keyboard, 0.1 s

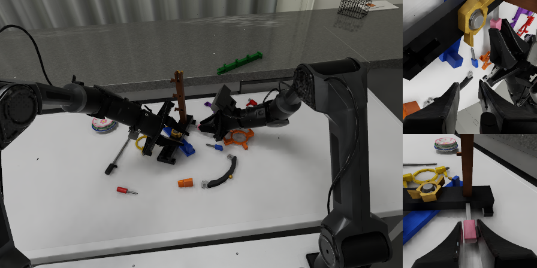R -13 553 605, -84 47 27, 31 0 95, 13. L -73 503 509, 75 65 15, 44 -65 61, 24. Camera 582, -3 70 72, 100 4 0

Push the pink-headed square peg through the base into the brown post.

R> a1 x13
